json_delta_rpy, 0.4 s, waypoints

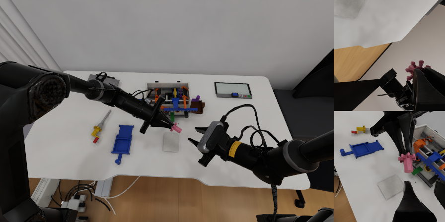R 247 -87 196, 55 66 -51, 82 -53 20, 36. L 298 -2 172, -23 -86 -45, 59 -50 64, 7. Camera 22 -2 684, 54 2 -84, 3 -100 0

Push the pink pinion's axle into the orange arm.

{"right": {"position": {"x": 6.0, "y": 19.9, "z": -4.0}, "rotation": {"roll": 1.8, "pitch": -0.3, "yaw": 1.3}, "grip": 0.34}, "left": {"position": {"x": -3.6, "y": -0.3, "z": 7.4}, "rotation": {"roll": -1.7, "pitch": 1.4, "yaw": -0.5}, "grip": 0.00}}
